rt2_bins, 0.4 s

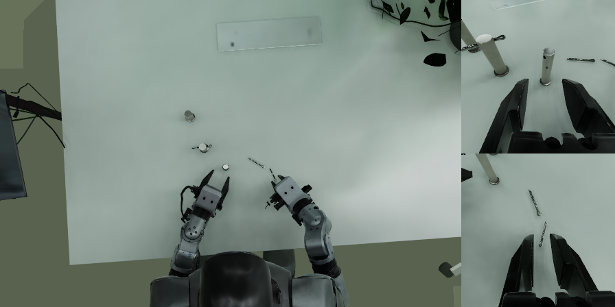R 214 -113 36, 58 45 -68, 62 -79 1, 17. L 230 42 41, 80 -42 -42, -47 -88 -1, 39. Camera 235 13 1113, 5 0 -100, -3 -100 0

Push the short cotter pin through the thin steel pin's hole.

0 128 128 129 128 128 128 201 128 128 128 128 128 128 137
